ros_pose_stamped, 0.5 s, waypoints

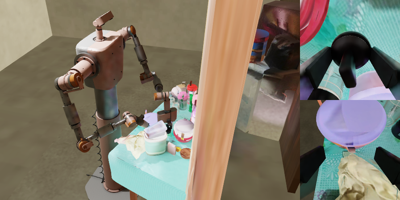R 278 14 81, 16 65 -74, 97 -24 0, 78. L 443 64 53, 3 3 -100, -75 -66 -4, 57. Camera 862 -1479 1394, -28 78 -56, 94 34 0
right_pose: {position: {x: 0.2782, y: 0.0142, z: 0.0809}, orientation: {x: -0.734, y: -0.576, z: -0.282, w: 0.224}}
right_gripper: {position: 0.0780}
left_pose: {position: {x: 0.4425, y: 0.0640, z: 0.0532}, orientation: {x: -0.911, y: 0.412, z: -0.008, w: 0.019}}
left_gripper: {position: 0.0565}

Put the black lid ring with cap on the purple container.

right_pose: {position: {x: 0.2781, y: 0.0143, z: 0.0809}, orientation: {x: -0.733, y: -0.576, z: -0.283, w: 0.224}}
left_pose: {position: {x: 0.3905, y: 0.0443, z: 0.1138}, orientation: {x: -0.911, y: 0.412, z: -0.010, w: 0.019}}
left_gripper: {position: 0.0506}
